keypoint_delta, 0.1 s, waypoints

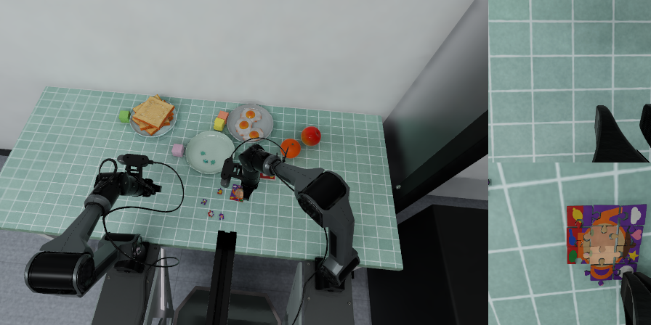R 35 954 404, 0 100 0, 21 0 98, 0. L -304 898 376, 3 94 33, 99 0 -10, 27. Camera 979, 2 89 46, 100 -2 0

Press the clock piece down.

R500514499503500500503500500 L500500501505500498496500498
